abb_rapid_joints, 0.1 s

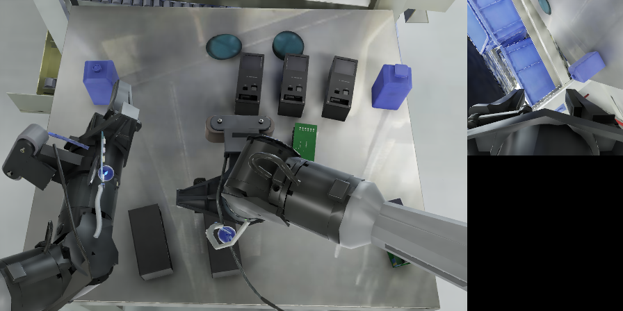R joints 62 97 -75 -10 62 63, 203 3 92, 21 7 -98, -3 100 7, 65. L joints -53 73 -26 -77 -53 -7, 307 173 162, 97 2 -26, -23 56 -80, 53. Camera -4 20 712, 41 -1 -91, 1 -100 2
T_ROB_R: MoveAbsJ [62.3,97.2,-74.5,-9.5,62.5,63.3], vmax, fine, tool0;
T_ROB_R: g_MoveTo 64.5;
T_ROB_L: MoveAbsJ [-52.9,73.1,-26.4,-77.1,-53.5,-6.6], vmax, fine, tool0;
T_ROB_L: g_MoveTo 53.2;

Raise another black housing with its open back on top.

T_ROB_R: MoveAbsJ [70.7,100.4,-76.5,-19.8,61.6,68.0], vmax, fine, tool0;
T_ROB_R: g_MoveTo 64.9;
T_ROB_L: MoveAbsJ [-53.9,74.6,-25.9,-78.0,-58.6,-5.3], vmax, fine, tool0;
T_ROB_L: g_MoveTo 54.3;
